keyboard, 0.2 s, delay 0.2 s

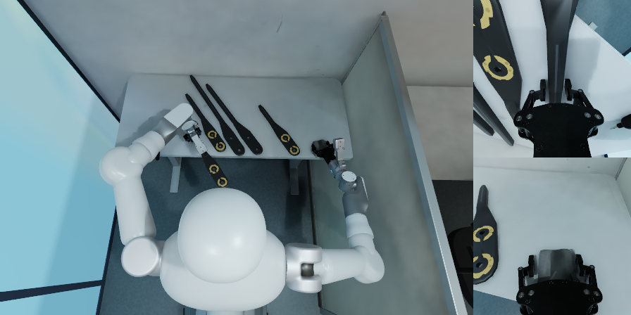R 446 1181 550, -19 42 89, 98 0 21, 70. L -189 1185 586, 5 99 13, -84 11 -53, 31. Camera 1202, 2 93 38, 100 -2 0

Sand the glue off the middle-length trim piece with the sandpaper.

R> x30 L> x20
